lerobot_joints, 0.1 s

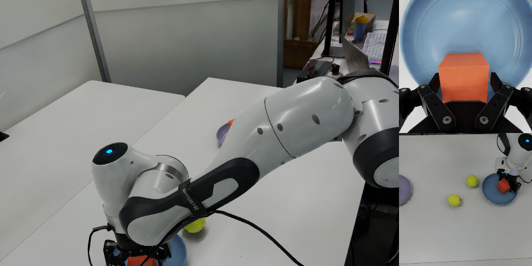R joints 51 35 -17 -87 11 120 77, 551 436 30, -1 1 -100, -71 -71 1, 85. Camera 46 716 760, 58 -60 -55, -76 -65 -9
{"j1.pos": 51.3, "j2.pos": 35.1, "j3.pos": -16.6, "j4.pos": -87.1, "j5.pos": 11.0, "j6.pos": 120.1, "j7.pos": 76.7, "grip.pos": 95}

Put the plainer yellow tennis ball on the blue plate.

{"j1.pos": 51.8, "j2.pos": 32.6, "j3.pos": -17.2, "j4.pos": -85.7, "j5.pos": 9.5, "j6.pos": 116.4, "j7.pos": 77.9, "grip.pos": 96}
